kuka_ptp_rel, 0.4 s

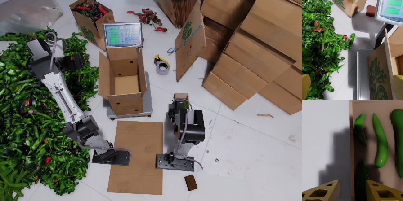R joints 0 100 27 17 1 -1, 331 -182 58, 56 0 -83, 1 -100 1, 28. L joints 37 99 126 -74 24 13, 366 374 471, 74 5 -68, 20 -97 15, 94. Camera -116 -36 1073, 46 2 -89, 8 -100 2

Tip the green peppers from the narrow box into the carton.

R: PTP_REL {A1 0.00, A2 1.41, A3 -0.27, A4 1.63, A5 0.01, A6 0.00}
R: GRIP(28.4)
